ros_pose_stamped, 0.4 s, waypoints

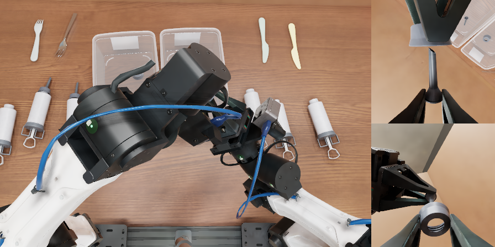R 242 -30 378, 55 60 58, 84 -37 -40, 33. L 271 18 422, 73 -20 -66, -30 76 -57, 18. Camera 22 35 892, 32 -4 -95, -1 -100 4
right_pose: {position: {x: 0.2420, y: -0.0300, z: 0.3777}, orientation: {x: -0.450, y: -0.069, z: -0.695, w: 0.557}}
right_gripper: {position: 0.0327}
left_pose: {position: {x: 0.2706, y: 0.0179, z: 0.4218}, orientation: {x: -0.263, y: 0.871, z: -0.221, w: 0.350}}
left_gripper: {position: 0.0184}

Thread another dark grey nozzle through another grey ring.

right_pose: {position: {x: 0.2415, y: -0.0297, z: 0.3777}, orientation: {x: -0.451, y: -0.073, z: -0.694, w: 0.556}}
right_gripper: {position: 0.0260}
left_pose: {position: {x: 0.2676, y: 0.0113, z: 0.4202}, orientation: {x: -0.276, y: 0.868, z: -0.205, w: 0.358}}
left_gripper: {position: 0.0120}
